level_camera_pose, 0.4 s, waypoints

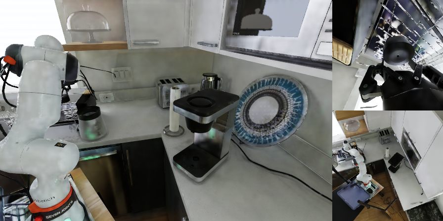R -757 403 1078, -25 93 27, -71 1 -70, 85. Camera 601, -1 44 90, 100 2 0
R311601519475593527429501430085

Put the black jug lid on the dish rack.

R300608534475593527426500432047
